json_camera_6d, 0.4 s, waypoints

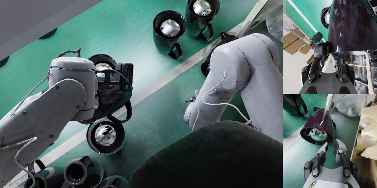R 324 -56 984, 52 -55 65, 85 31 -42, 18. L -151 -42 680, -12 -14 98, -6 99 14, 6. Camera 1045, 0 -29 -96
{"right": {"position": [0.324, -0.056, 0.984], "rotation": [-0.027, -0.772, -0.635, 0.852, 0.315, -0.419], "gripper": 0.018}, "left": {"position": [-0.151, -0.042, 0.680], "rotation": [0.990, 0.041, 0.132, -0.059, 0.989, 0.138], "gripper": 0.006}}

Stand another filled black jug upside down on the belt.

{"right": {"position": [0.335, -0.042, 0.992], "rotation": [-0.076, -0.748, -0.660, 0.837, 0.311, -0.450], "gripper": 0.018}, "left": {"position": [-0.217, -0.052, 0.689], "rotation": [0.975, 0.033, 0.220, -0.047, 0.997, 0.060], "gripper": 0.000}}
